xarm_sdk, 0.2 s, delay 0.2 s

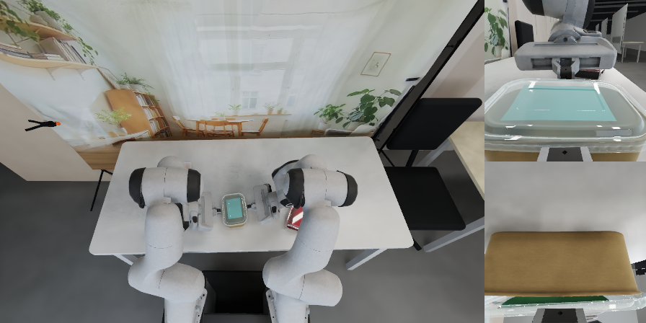R 382 -57 76, -12 94 -32, -99 -13 0, 0. L 365 100 61, 13 -94 -31, -99 -13 -1, 0. Camera -148 -40 1255, 57 2 -82, 2 -100 -1
right.set_servo_cartesian([382.5, -56.8, 75.6, 179.3, 71.0, -83.4])
right.set_gripper_position(0)
left.set_servo_cartesian([364.6, 99.9, 61.1, -178.3, -72.1, -84.2])
left.set_gripper_position(0)

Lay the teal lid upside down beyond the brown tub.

right.set_servo_cartesian([383.8, -54.6, 68.9, 179.2, 71.2, -83.6])
left.set_servo_cartesian([363.7, 99.8, 61.1, -178.5, -72.0, -84.0])
